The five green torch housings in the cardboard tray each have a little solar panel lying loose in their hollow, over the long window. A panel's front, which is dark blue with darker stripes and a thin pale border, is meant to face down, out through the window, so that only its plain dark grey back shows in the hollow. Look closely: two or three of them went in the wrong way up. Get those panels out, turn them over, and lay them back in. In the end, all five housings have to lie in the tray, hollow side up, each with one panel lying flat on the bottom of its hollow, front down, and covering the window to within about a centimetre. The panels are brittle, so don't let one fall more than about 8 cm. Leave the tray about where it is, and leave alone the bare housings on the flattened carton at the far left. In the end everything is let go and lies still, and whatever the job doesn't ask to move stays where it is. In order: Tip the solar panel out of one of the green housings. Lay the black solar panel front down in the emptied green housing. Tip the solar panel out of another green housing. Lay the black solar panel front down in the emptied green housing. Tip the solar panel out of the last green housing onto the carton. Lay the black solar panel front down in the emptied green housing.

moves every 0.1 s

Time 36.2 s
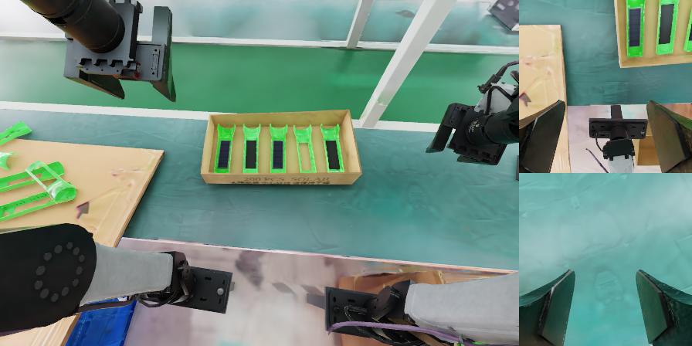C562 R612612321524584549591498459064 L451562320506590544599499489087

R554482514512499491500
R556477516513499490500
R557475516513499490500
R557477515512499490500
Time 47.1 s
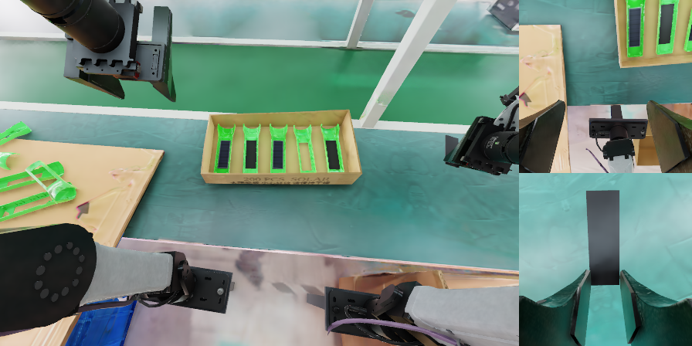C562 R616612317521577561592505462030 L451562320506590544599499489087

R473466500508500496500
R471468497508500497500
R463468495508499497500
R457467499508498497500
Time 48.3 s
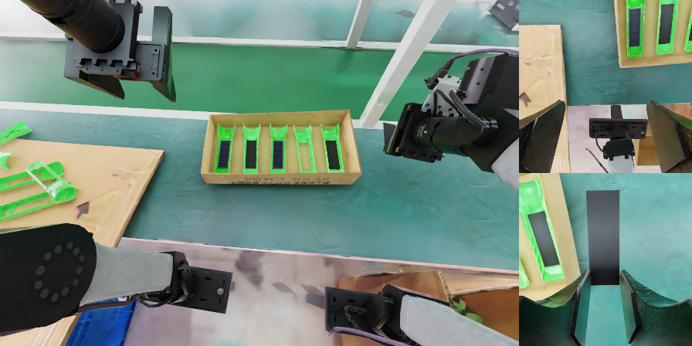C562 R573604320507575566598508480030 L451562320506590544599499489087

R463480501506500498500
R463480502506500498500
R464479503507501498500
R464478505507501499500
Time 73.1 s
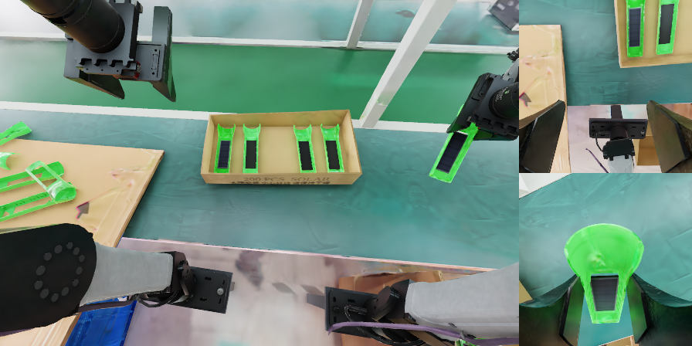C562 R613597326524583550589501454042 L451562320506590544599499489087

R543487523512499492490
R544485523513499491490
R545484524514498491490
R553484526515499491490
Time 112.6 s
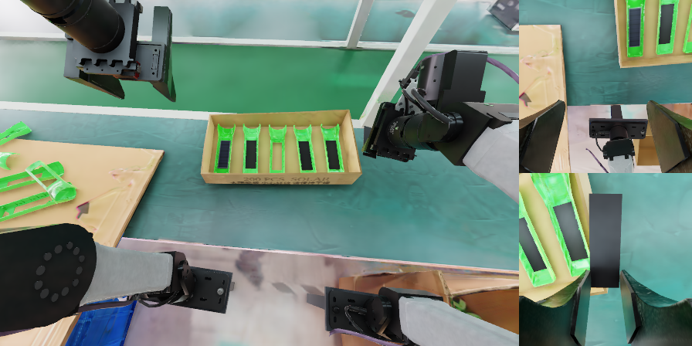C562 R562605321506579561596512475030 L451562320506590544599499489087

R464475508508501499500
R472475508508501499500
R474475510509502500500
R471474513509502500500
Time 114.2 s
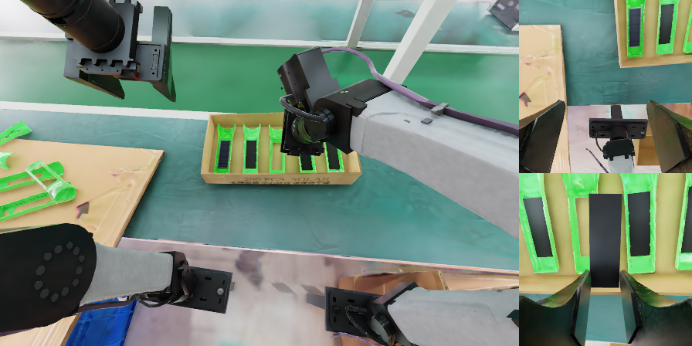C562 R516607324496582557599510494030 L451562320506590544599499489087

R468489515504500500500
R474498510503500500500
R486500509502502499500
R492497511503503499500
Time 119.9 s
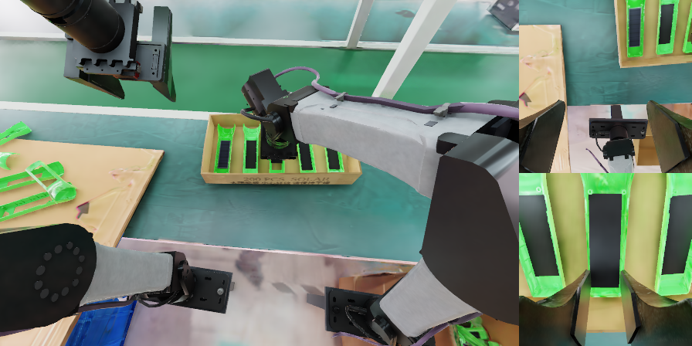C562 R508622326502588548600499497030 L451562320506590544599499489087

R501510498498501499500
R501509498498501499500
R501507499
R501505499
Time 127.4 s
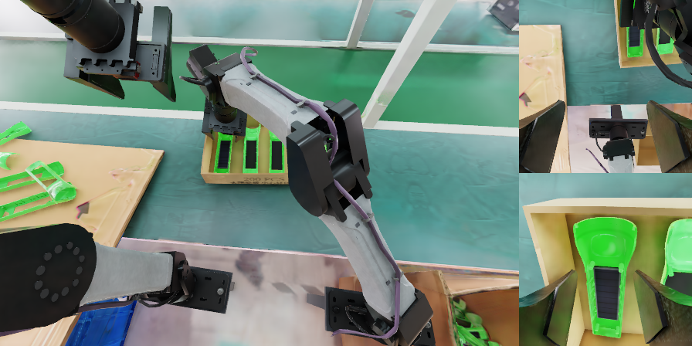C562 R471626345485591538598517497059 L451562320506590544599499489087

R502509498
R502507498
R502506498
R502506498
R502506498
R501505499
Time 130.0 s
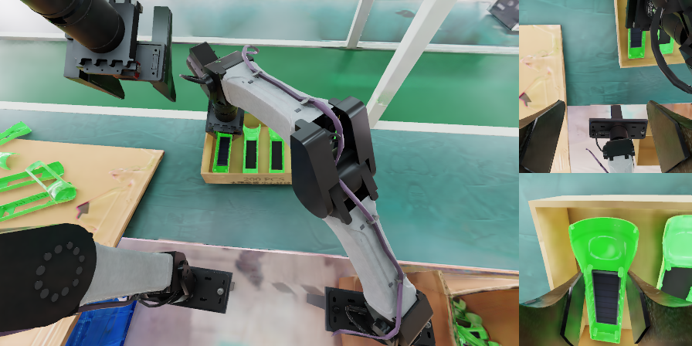C562 R471623345484591539598518497041 L451562320506590544599499489087

R510429504511498508490
R515434503510496508490
R525450496505492505490
R534459488502488503490
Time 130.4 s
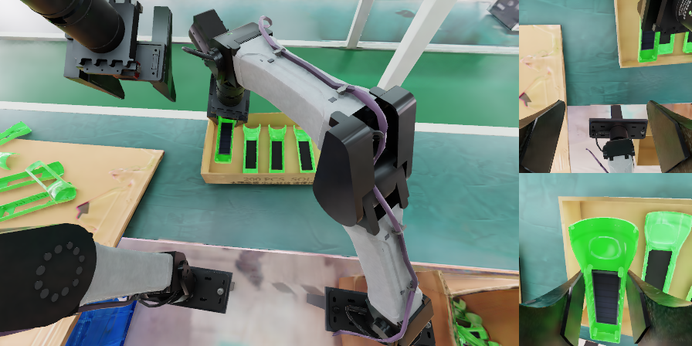C562 R476608345479587544597523501041 L451562320506590544599499489087

R533461489502487503490
R535464486502486503490
R535469482501484502490
R539475477499482500490
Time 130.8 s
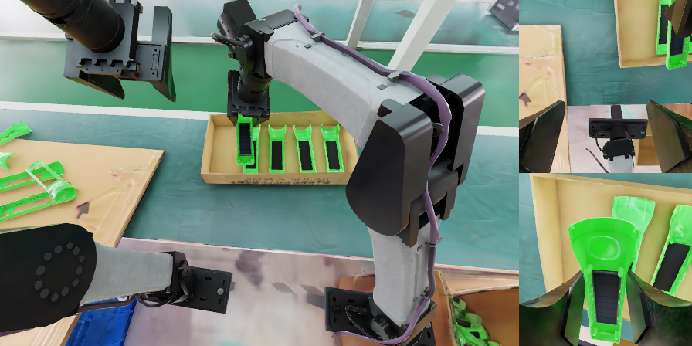C562 R488605341476589539597522510041 L451562320506590544599499489087

R529476484500485501490
R531477483500486501490
R534478479500485501490
R541479474500484500490
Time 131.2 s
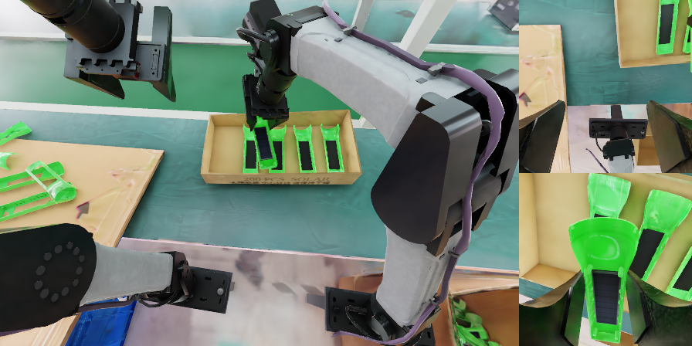C562 R498604336474591532596520520041 L451562320506590544599499489087

R532476481501487501490
R531476482502487501490
R532479480502486501490
R539482474501485500490
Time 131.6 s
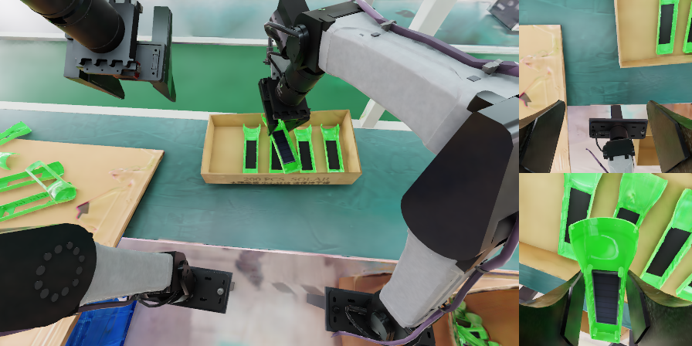C562 R509603332474592528594518529041 L451562320506590544599499489087

R532481479502488501490
R531479480503487502490
R532480478503486502490
R538483474502485501490
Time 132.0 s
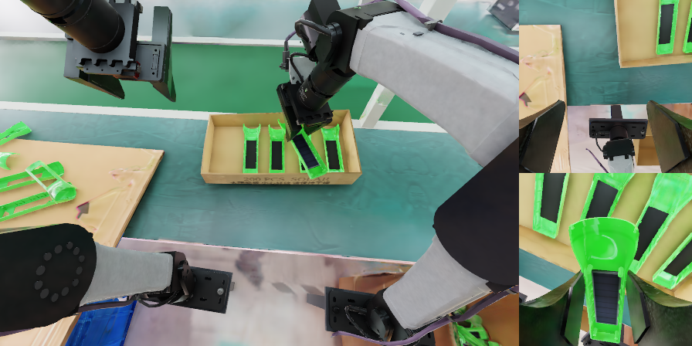C562 R518602328473593526592517536041 L451562320506590544599499489087

R530483479502488501490
R529483478502487502490
R530484476503486502490
R538485472502485502490
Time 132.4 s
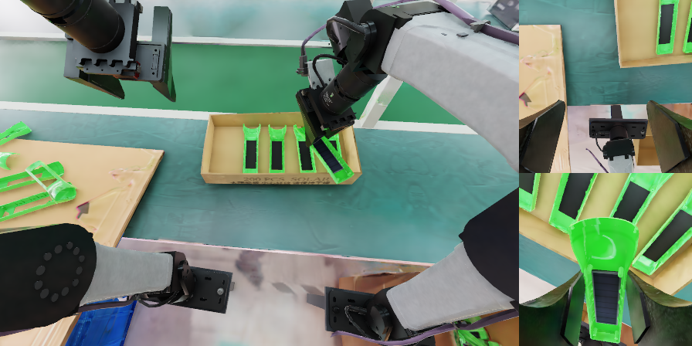C562 R530602323472593523588516545041 L451562320506590544599499489087

R530484477503488502490
R528484478503487502490
R528486475503485502490
R535487471502484502490
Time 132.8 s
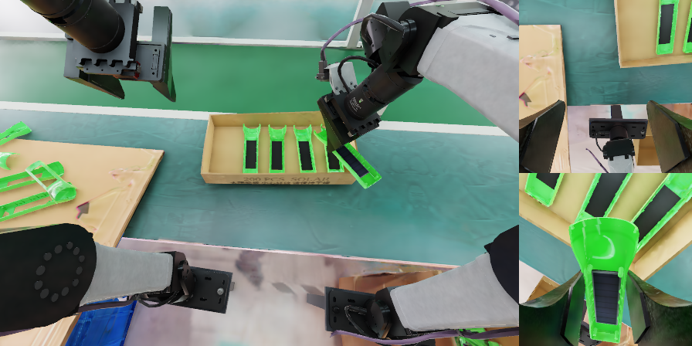C562 R541601319471593521583514553041 L451562320506590544599499489087

R528487476503488502490
R527487477503487502490
R527489476503485502490
R533491473503483502490
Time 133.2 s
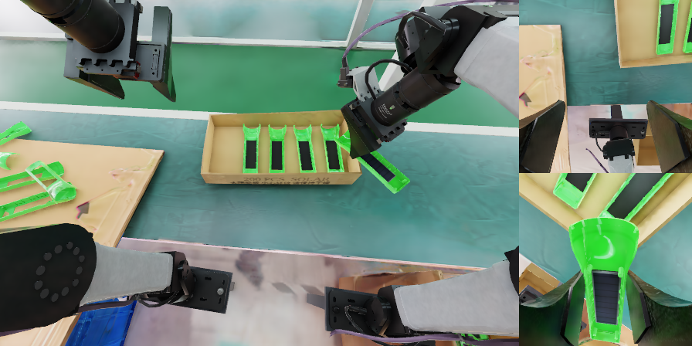C562 R553600315471594519579512561041 L451562320506590544599499489087

R525490476503487502490
R523491477504486502490
R524493478504485502490
R529495477504484501490
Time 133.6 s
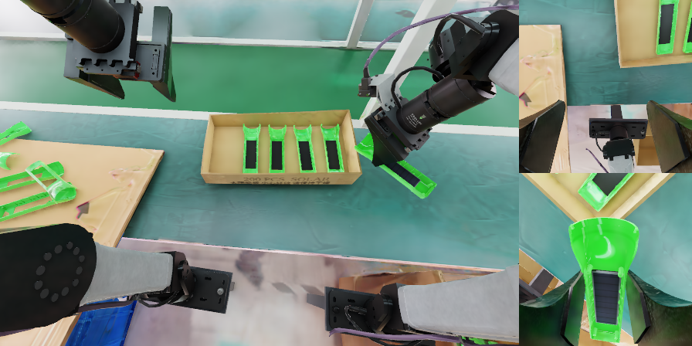C562 R564601311470594518572510568041 L451562320506590544599499489087

R535498478505484500490
R534500479506482499490
R531502481506481499490
R530507484506481499490
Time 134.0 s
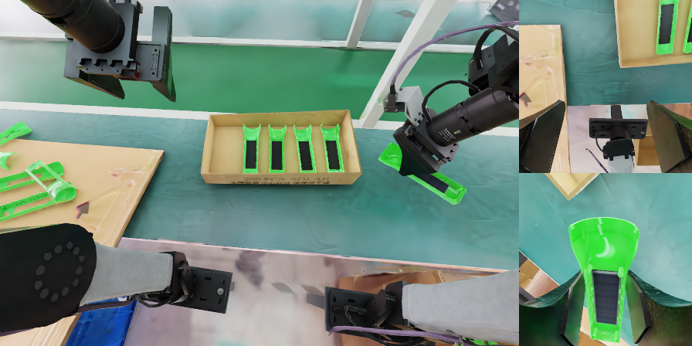C562 R578604307472594517564505577041 L451562320506590544599499489087

R529512488506480498490
R530517490506480497490
R521513495505484498490
R521519497504486499490
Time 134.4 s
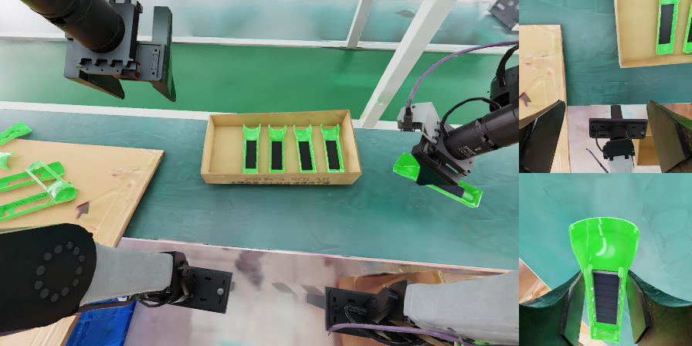C562 R587609304472594517552500585041 L451562320506590544599499489087

R522524497503486499490
R524529495503487499490
R518522496502490499490
R511518496501492500490
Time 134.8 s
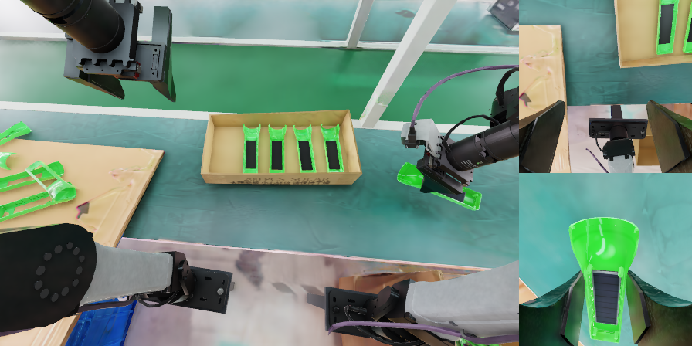C562 R593617303471594516544499590041 L451562320506590544599499489087

R506516495499494502490
R505518492497496503490
R503518491496498504490
R502513491496498503490
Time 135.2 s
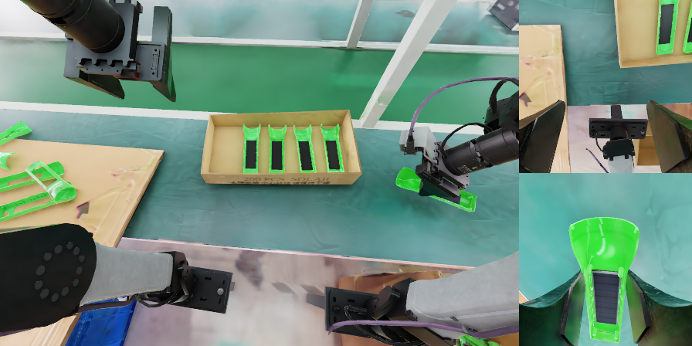C562 R594622303469594513542501591041 L451562320506590544599499489087

R500510492497499503490
R499509492496499503490
R498509491496500504490
R497510490495500504490
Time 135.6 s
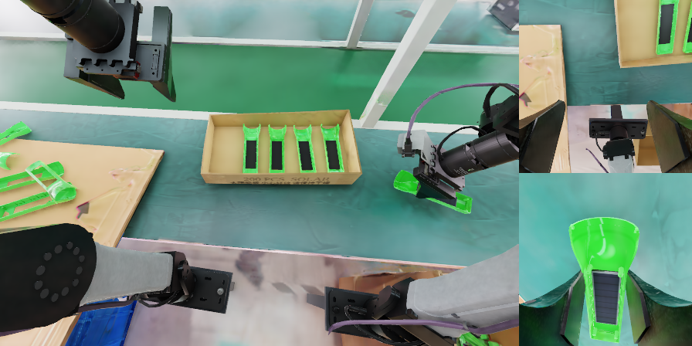C562 R594625302467594510541504591041 L451562320506590544599499489087

R497509490495500504490
R498506491496500503490
R498503491497500503490
R499501492498500502490
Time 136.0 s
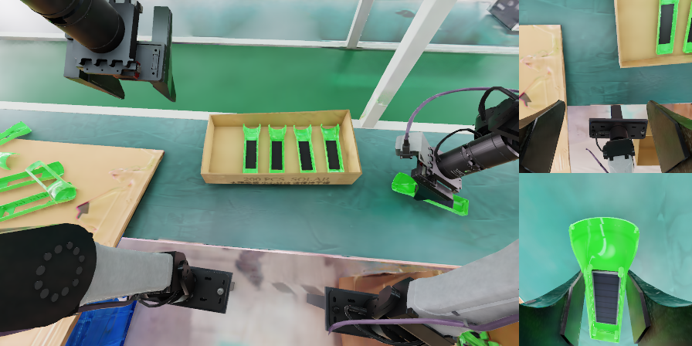C562 R594627302466594508541507591041 L451562320506590544599499489087

R499500492
R498500492
R498500492498500502490
R498500492
R498499494
R497499495
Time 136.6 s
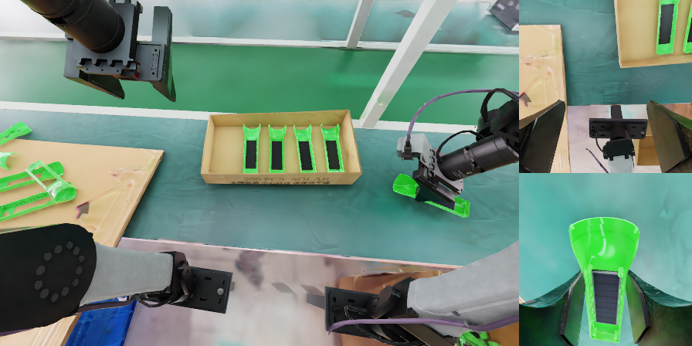C562 R595627301466594508542507591041 L451562320506590544599499489087

R496499496
R497499496
R497499497
R498499499
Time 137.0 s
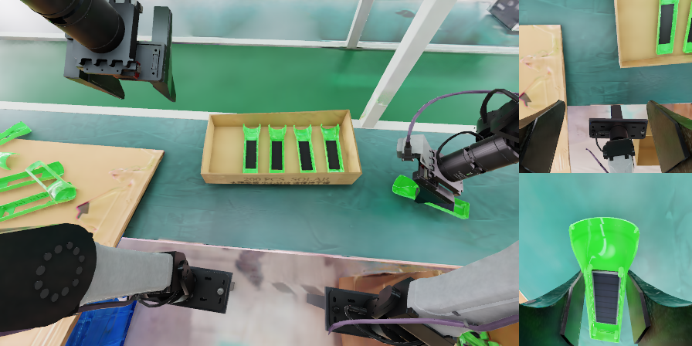C562 R594627300465593507541509591041 L451562320506590544599499489087

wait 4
R499502500499500501490
R499505500
R499505500
R499508499498500502490
R498511498497500503490
R498511498497500503490
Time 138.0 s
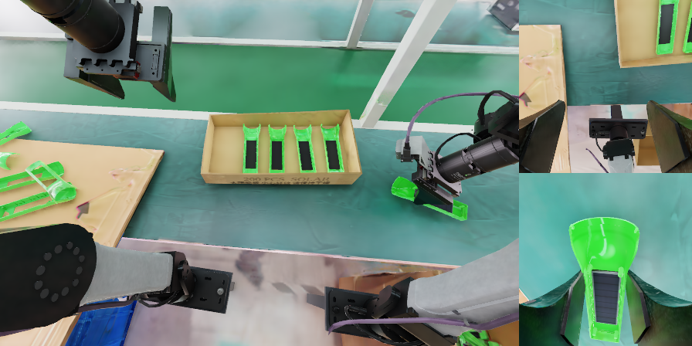C562 R594628299463593505541511591041 L451562320506590544599499489087

R498511498497500503490
R498510498497500502490
R498509499497500502490
R498510498497500502490
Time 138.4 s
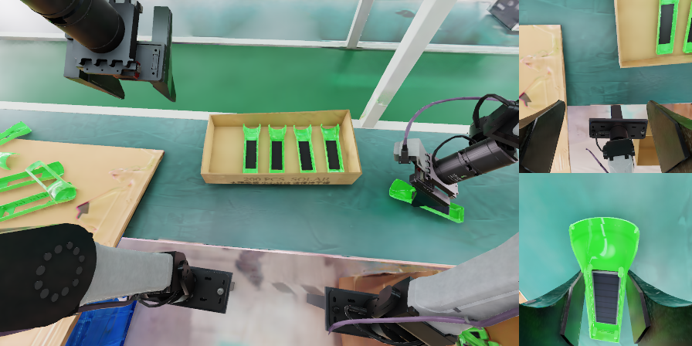C562 R593630299462592502541514590041 L451562320506590544599499489087

R498511498497500503490
R498510498497500502490
R498510498497500503490
R498510498497500503490
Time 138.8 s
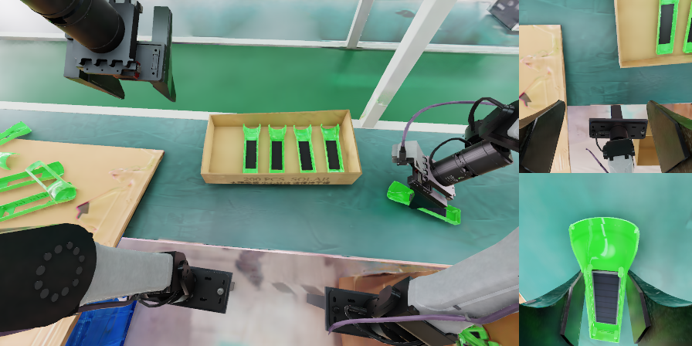C562 R593633298460592500540517590041 L451562320506590544599499489087

R498510498497500502490
R498510498497500502490
R498510498497500502490
R498509498497500502490
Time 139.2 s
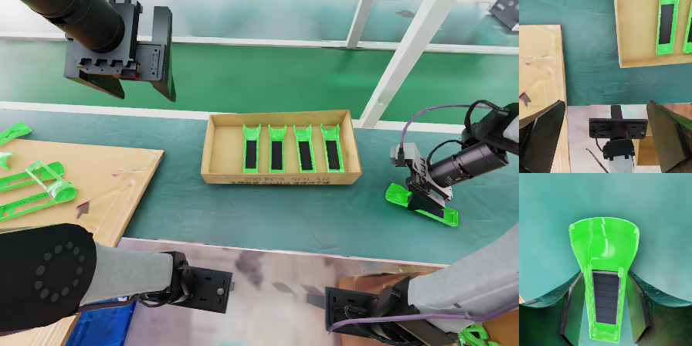C562 R592634297459591498540520589041 L451562320506590544599499489087

R500500500500500500490
R500500500
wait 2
R500500500500500500526
R500500500500500500526
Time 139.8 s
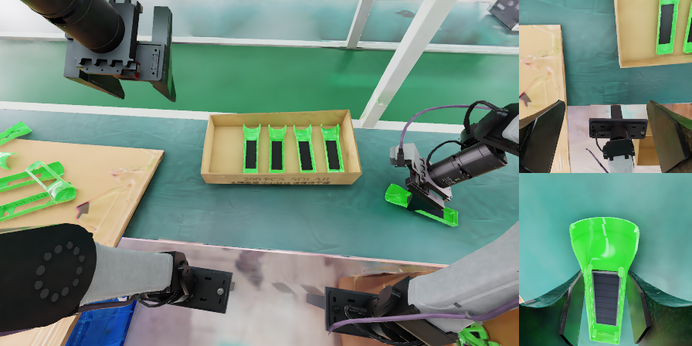C562 R592634297459591498540520589042 L451562320506590544599499489087

R500500500500500500524
hold
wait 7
R501491502503500498500
R503483505506500496500
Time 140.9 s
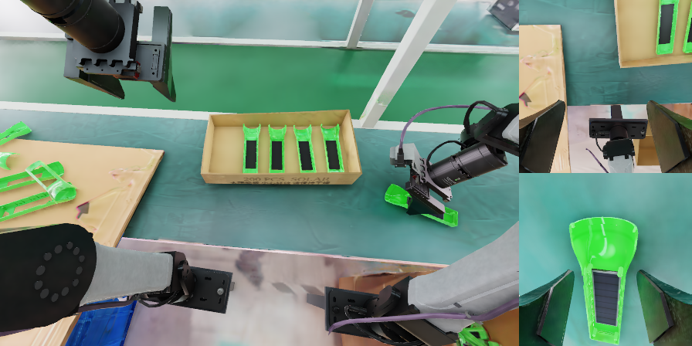C562 R592634297459591498540520589066 L451562320506590544599499489087

R505474507509501494520
R506467510511502492520
R506470510510509494512
R504476508507516496500
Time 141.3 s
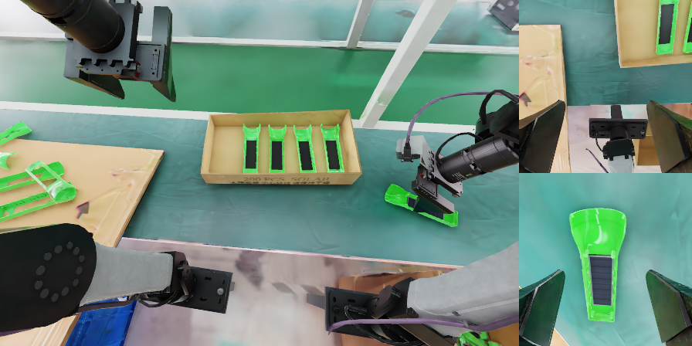C562 R593627299464593506541510590086 L451562320506590544599499489087

R503484507504523499500
R503486508504528500500
R504487511506530500500
R504487513507531500500
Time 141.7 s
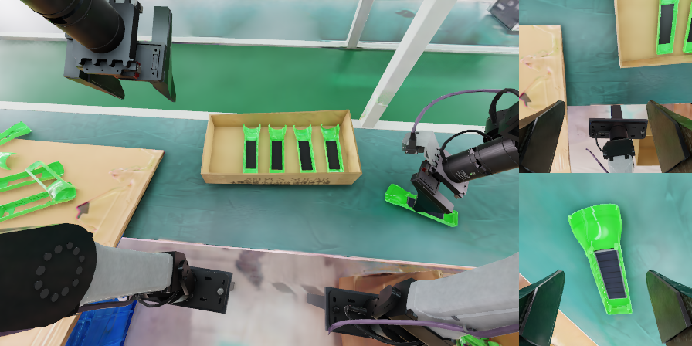C562 R594624298467594513562511578086 L451562320506590544599499489087

R505487514507531500500
R505488515507531501500
R505489515508532501500
R505489515508532501500
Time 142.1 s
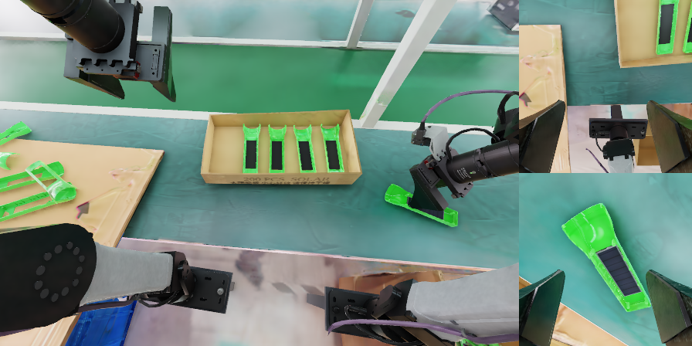C562 R594623298471593521581512557086 L451562320506590544599499489087

R506488516508531500500
R507487518509531500500
R507488517509531500500
R507489516509531500500
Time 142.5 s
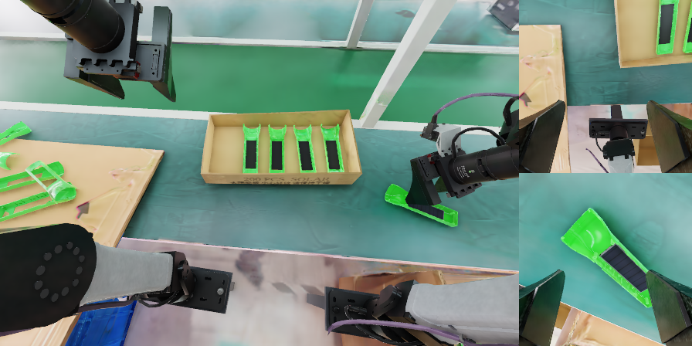C562 R594622298477593529593513533086 L451562320506590544599499489087

R508488517510531500500
R510488517510532499500
R511488517510532498500
R512488517510532497500
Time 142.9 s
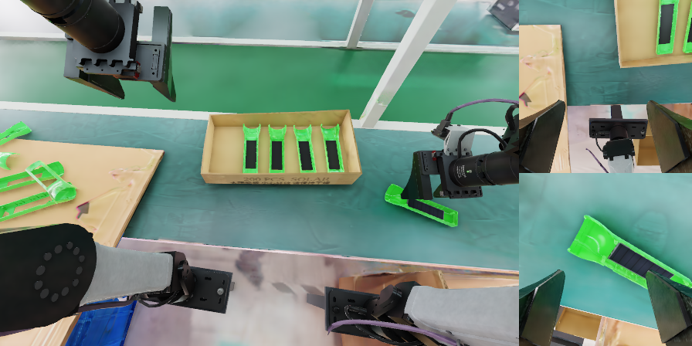C562 R592622298483592536599516507086 L451562320506590544599499489087

R514488516509532496500
R515488516509532496500
R516488516509532495500
R516487516509532495500
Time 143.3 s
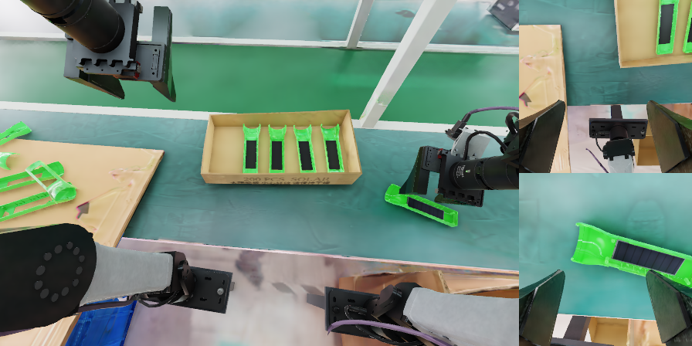C562 R593622298493591540596517479086 L451562320506590544599499489087

R516487516510532494500
R516486516510532494500
R516486516510532494500
R516486517510531493500
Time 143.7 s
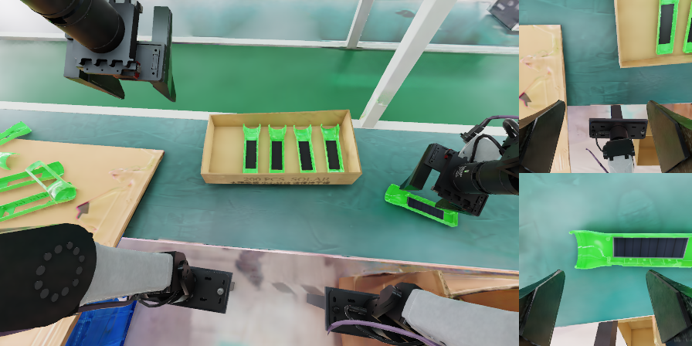C562 R594621298505591541587517453086 L451562320506590544599499489087

R516486517511532493500
R516485516511532492500
R516484516511532492500
R517484517511532492500
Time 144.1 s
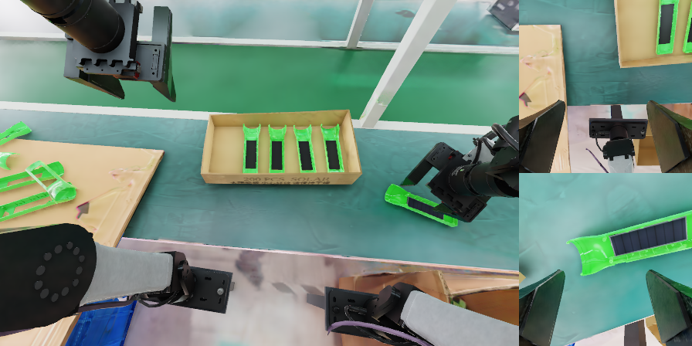C562 R594621298517590539572516432086 L451562320506590544599499489087

R518484516511533491500
R518484515511533491500
R517484514512533490500
R517483514512533490500
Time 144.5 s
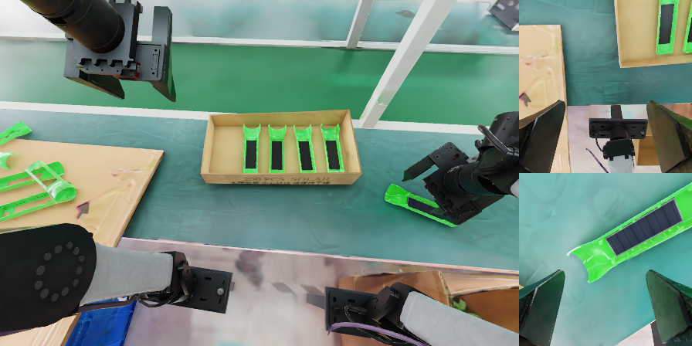C562 R594621297530590533551515416086 L451562320506590544599499489087

R517483514512534490500
R518483514512534490500
R517484512511534490500
R516484510510534490500
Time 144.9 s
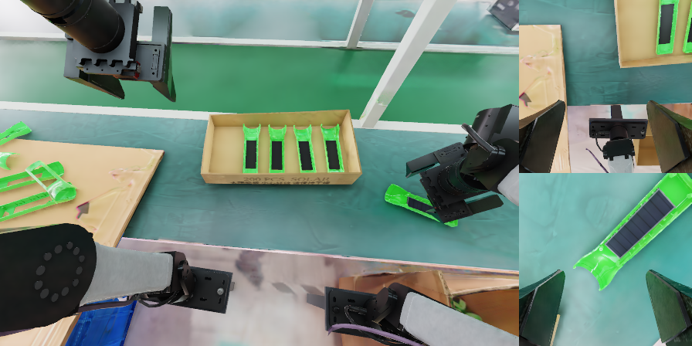C562 R595620298542587526527516405086 L451562320506590544599499489087

R515485508509534490500
R515485508508534490500
R516485509508533489500
R516485510508533489500
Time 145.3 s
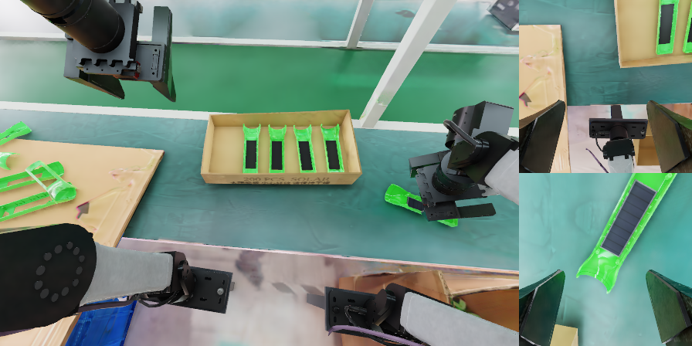C562 R595620297550585516505515401086 L451562320506590544599499489087

R515486509507533489500
R515486509507533489500
R514488508506532489500
R513490507505531489500
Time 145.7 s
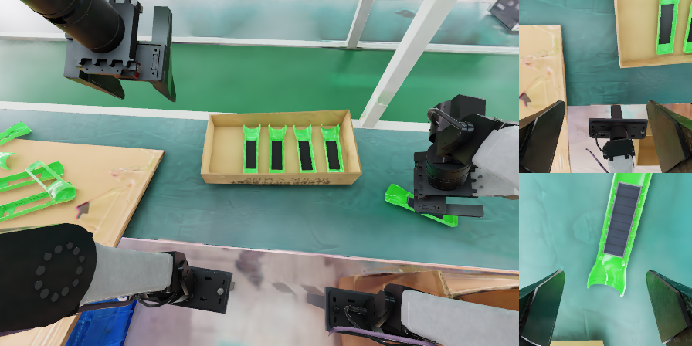C562 R596620297557582499475517405086 L451562320506590544599499489087

R511494508503526490500
R511496508501520491500
R510496507501514492500
R510496507501508492500
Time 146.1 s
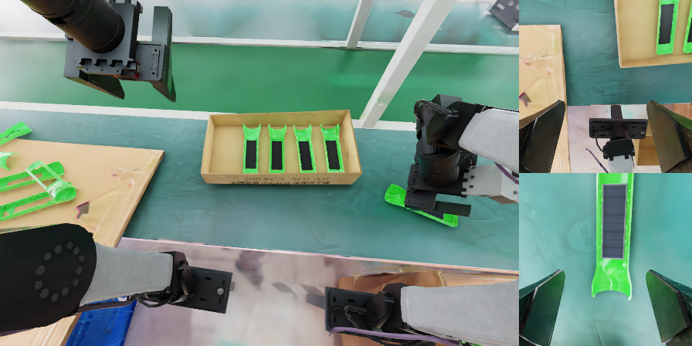C562 R596622297557581487459514410086 L451562320506590544599499489087

R510496508501505493500
R509498509500502493500
R509500510500501494500
R509497511501501493500
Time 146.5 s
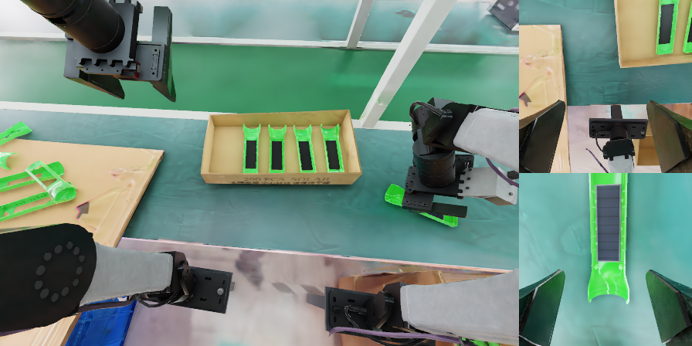C562 R596624296557581484458511410086 L451562320506590544599499489087

R509495511502501493500
R510493512503501493500
R510492512503501493500
R510492512503501493500
R510492512503501493500
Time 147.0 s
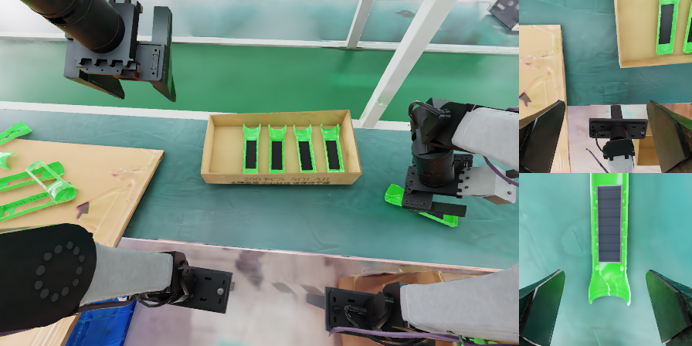C562 R596624297558580483458512410086 L451562320506590544599499489087

R508493510503501494500
R506495507502501495500
R504497504502500497500
R502499503
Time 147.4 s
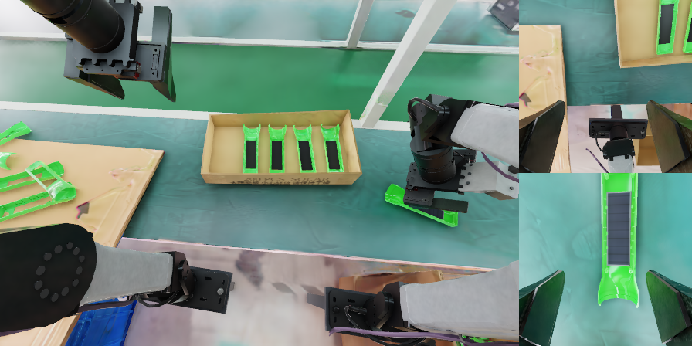C562 R598622298561577484458515411086 L451562320506590544599499489087

R501500503
R500500502
hold
hold
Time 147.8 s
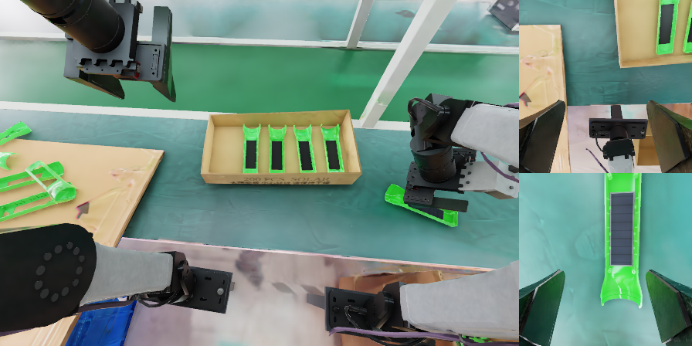C562 R598622299562577485458516411086 L451562320506590544599499489087

hold
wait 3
R497507498497499501500
R495514497494499502500
R493520496491498503500
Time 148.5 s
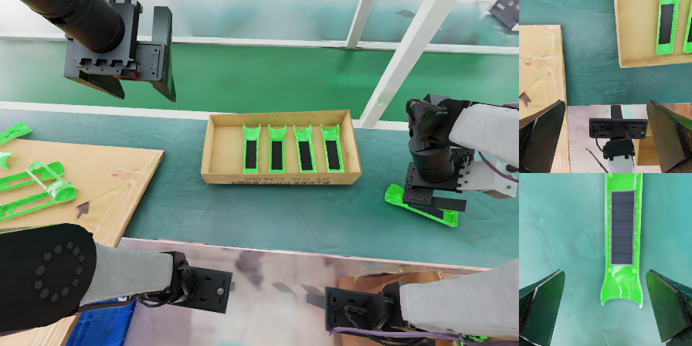C562 R598623299562577485458516411086 L451562320506590544599499489087

R493523495490498503500
R495517496493499502500
R496514495494499502500
R497512495494500502500
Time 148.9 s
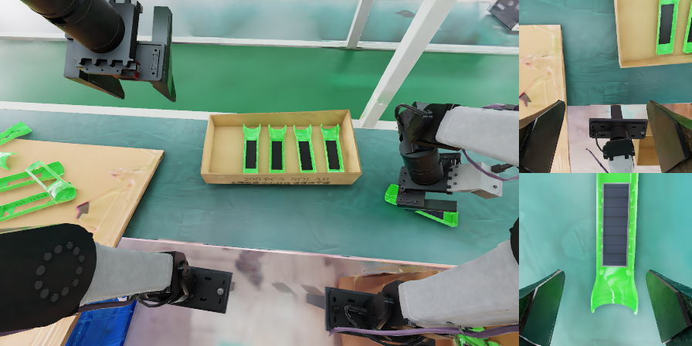C562 R596628298560577480459508409086 L451562320506590544599499489087

R497514494494500502500
R498513494494500502500
R498511495495500502500
R498511494495500502500
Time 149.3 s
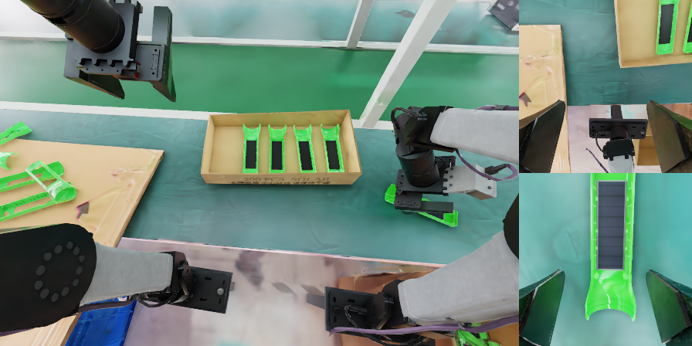C562 R596631297560577477459504409086 L451562320506590544599499489087

R497512494494500502500
R498511494495500502500
R498508495496500502500
R498505496497500501500
